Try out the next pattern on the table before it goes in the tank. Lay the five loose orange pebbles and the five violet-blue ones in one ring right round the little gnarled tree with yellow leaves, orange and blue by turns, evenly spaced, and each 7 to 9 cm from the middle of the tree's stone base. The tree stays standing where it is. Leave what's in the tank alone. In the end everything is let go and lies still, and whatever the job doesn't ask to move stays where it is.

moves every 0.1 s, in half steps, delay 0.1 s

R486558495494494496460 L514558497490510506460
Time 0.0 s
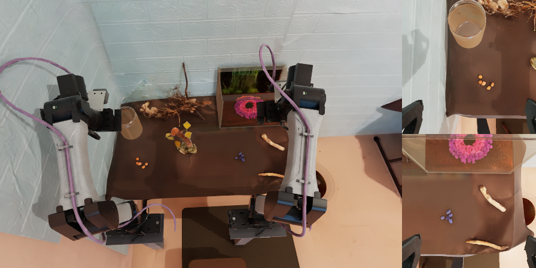C558 R559657365500588547600499503090 L419657359496588547600502505090

R472614489488490495460 L528614495479518515460
R459656488480482491463 L538658492467534521460
R460652498481476487483 L536658500465544528476
R464646512483474485492 L528650509467556527486
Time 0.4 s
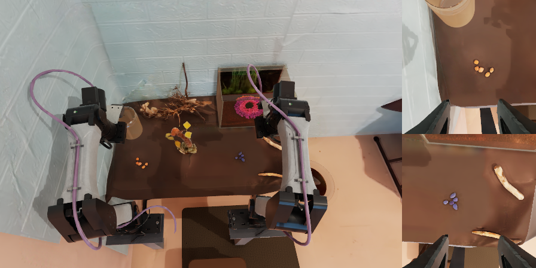C558 R553678359497594533599499511039 L425677355497595531600506493035

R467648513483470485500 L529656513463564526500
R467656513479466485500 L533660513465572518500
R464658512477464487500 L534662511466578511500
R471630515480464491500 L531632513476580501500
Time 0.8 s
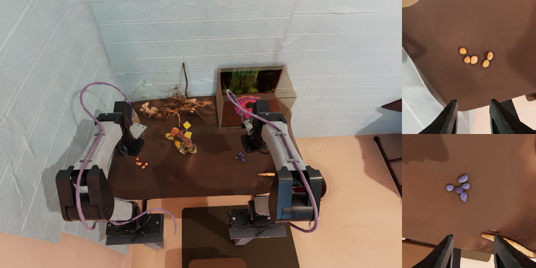C558 R546705356498599515596498528034 L431705354494599508591509460028

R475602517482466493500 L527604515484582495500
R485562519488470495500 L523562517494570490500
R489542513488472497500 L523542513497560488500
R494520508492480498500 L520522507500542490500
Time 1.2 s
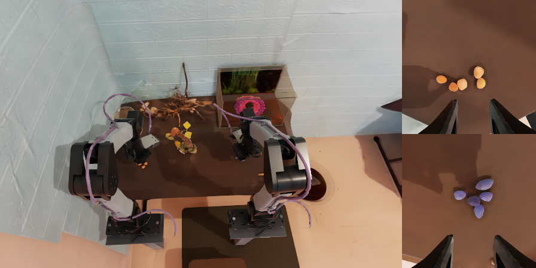C558 R543722356499600501591501542034 L433722355495600499572503431028

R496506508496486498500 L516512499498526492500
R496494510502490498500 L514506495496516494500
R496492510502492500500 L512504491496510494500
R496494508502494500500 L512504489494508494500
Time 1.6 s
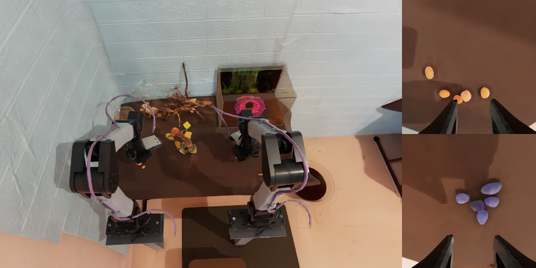C558 R542725356499600497588502547034 L434723357497600501563503422028

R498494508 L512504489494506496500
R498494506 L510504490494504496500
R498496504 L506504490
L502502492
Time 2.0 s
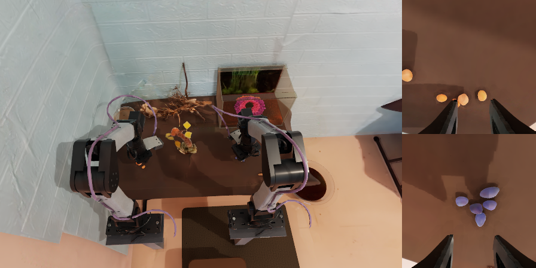C558 R542724357499600499587501549034 L435724356499600500561501421028

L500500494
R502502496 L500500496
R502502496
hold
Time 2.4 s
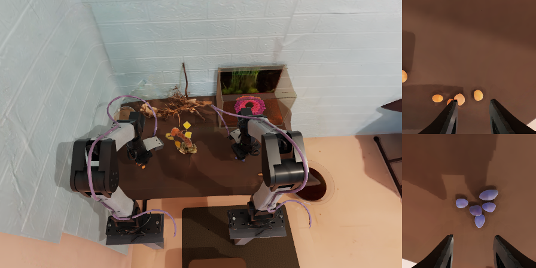C558 R542724358499600499587501549034 L436724355499600499560499420028

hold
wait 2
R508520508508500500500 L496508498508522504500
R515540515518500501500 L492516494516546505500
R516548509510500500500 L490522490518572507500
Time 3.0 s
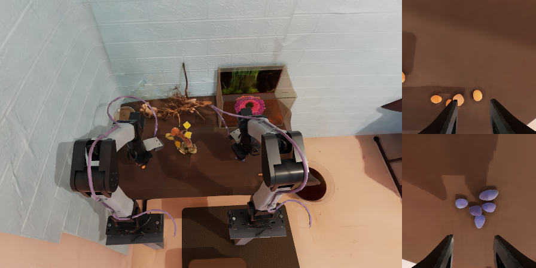C558 R542725358499600500587501550034 L436725354499600498557499418028

R514540507502500498500 L488514503522588509500
R509528512 L487508517518586507500
R504522504500502500500 L489510519510580506500
R504516502500502502500 L491512516504564502500
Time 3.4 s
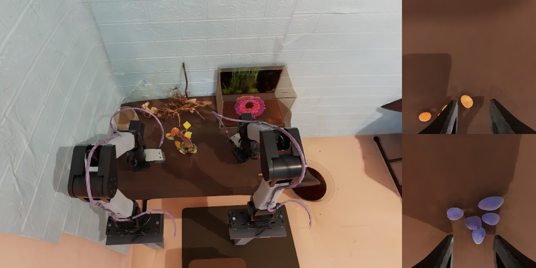C558 R543731358500600500586500550034 L435729351499600502523502403028

R504518496496502500500 L492520508500548500500
R504516492 L494518504496530500500
R504510494 L496512504498516500500
R504506496 L496510506498504500500
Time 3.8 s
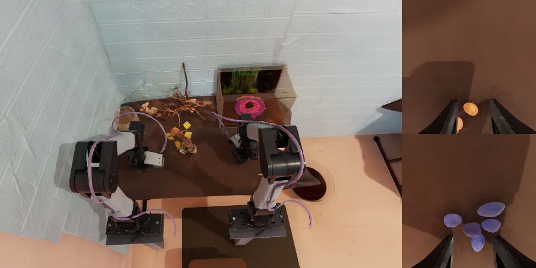C558 R543733358500600499586501550034 L435732351499600500500500400028

R504506496 L494508510
R504506496 L496506510
R504506496 L496506510
R504506496 L496506508
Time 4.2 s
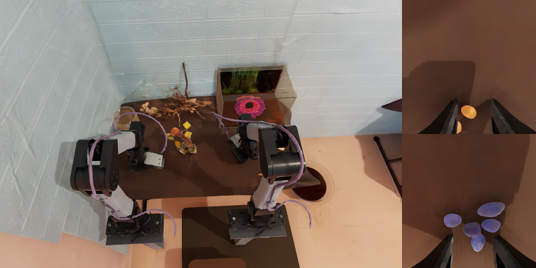C558 R543733358500600499586501550034 L435732350499600498498498400028

R504506496 L494506510
R504506496 L496506510
R504506496 L496506508
R504506496 L496506506
R504506496 L496506506
R504506496 L496506506
R504506496 L496506506
R504506496 L496506506
R504506496 L496506506
R502506496 L496506506
R504502496498502500472 L496502506502498500479
R504498496498502500472 L496498506502498500479
R500498494498502502487 L496498502498498500491
R498498494 L496498500
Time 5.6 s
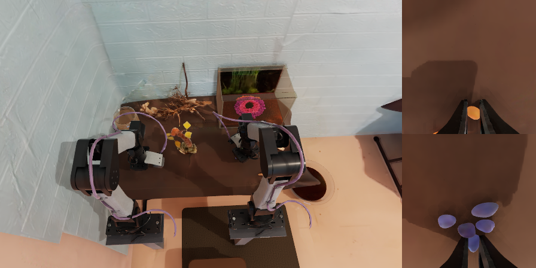C558 R544733358501600500587500550009 L435733352499600500498500400010

R498492492500508504500 L502482494500498496500
R498484492500518506500 L508466490504500492500
R501472488502530510500 L533450485510500492491
R505460486505540512500 L557436481516502495491
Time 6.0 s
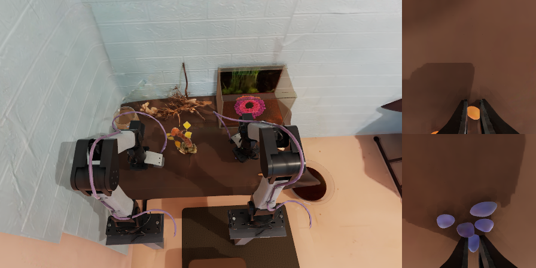C558 R544732358500600500588500547009 L435731351500600500499500400010

R509452480511546518500 L587446474522502501491
R511454475513550521500 L607460467524500505491
R513462469513552525500 L613478469529494513491
R513468471515550527500 L611484483535488518491
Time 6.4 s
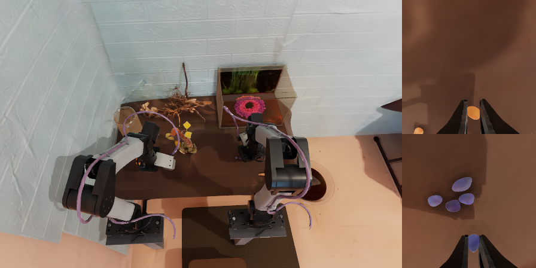C558 R548727356495600506596503526009 L451724348501599511490511401010

R509474476515544525500 L612490503539482520491
R503476482515536523500 L611492519541478520491
R496482494513522517500 L608494543539476520491
R490486502509512514500 L613488559539476518491
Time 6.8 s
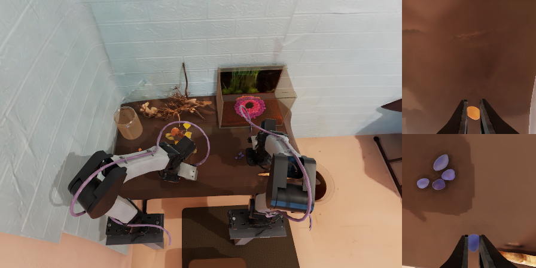C558 R552724351488598513599512504009 L471725343489597522483520404010

R488490507506506510500 L605486571533478515491
R488492507506504508500 L593486574525480513491
R490492506506502506500 L573484577510482510491
R492492506506502506500 L560484579500482510491
